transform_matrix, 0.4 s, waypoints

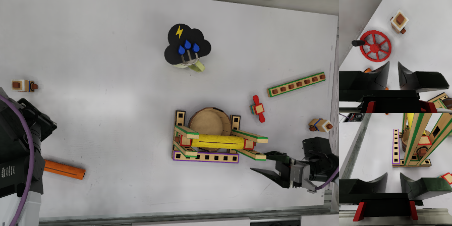R 259 -197 54, 2 96 -27, 100 -3 -2, 39. L 390 452 76, 39 33 -86, 67 -74 2, 23. Camera 449 208 702, -5 -17 -98, 4 -99 16
right matrix: 0.030 0.999 0.023 0.259 0.274 -0.030 0.961 -0.197 0.961 -0.023 -0.275 0.054; gripper: 0.039
left matrix: 0.627 0.673 0.393 0.390 0.584 -0.740 0.334 0.452 0.516 0.020 -0.856 0.076; gripper: 0.023

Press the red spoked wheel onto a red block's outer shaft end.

right matrix: 0.029 0.999 0.023 0.259 0.275 -0.030 0.961 -0.197 0.961 -0.021 -0.275 0.054; gripper: 0.038
left matrix: 0.568 0.725 0.389 0.398 0.594 -0.688 0.416 0.475 0.570 -0.005 -0.822 0.064; gripper: 0.024
